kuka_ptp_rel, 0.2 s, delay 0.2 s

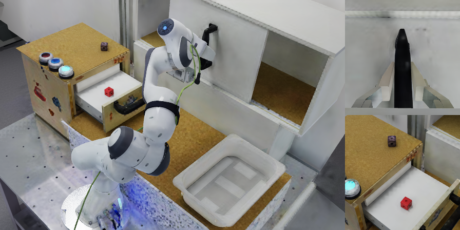R joints 69 -58 -44 -123 -66 117 82, 538 -55 398, 76 -2 -65, 1 100 -1, 29. Camera -639 -867 1262, 59 48 -65, 67 -74 6

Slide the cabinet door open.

PTP_REL {A1 -0.37, A2 -0.93, A3 -0.73, A4 0.80, A5 0.06, A6 -0.20, A7 -1.96}
GRIP(20.5)
